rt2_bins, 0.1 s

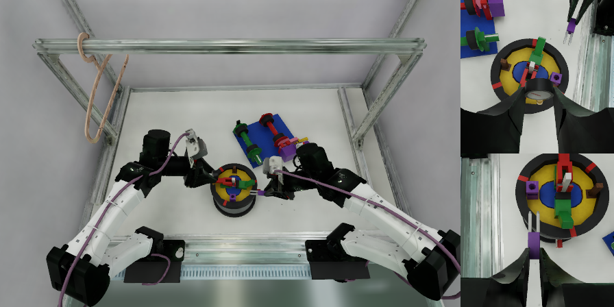R 150 -70 188, 7 86 -50, 100 -9 -1, 13. L 190 94 238, 15 -91 -38, -97 -21 13, 31. Camera -167 16 969, 51 3 -86, -1 -100 -4

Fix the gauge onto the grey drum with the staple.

0 126 132 122 128 130 129 255 125 123 124 125 125 122 205
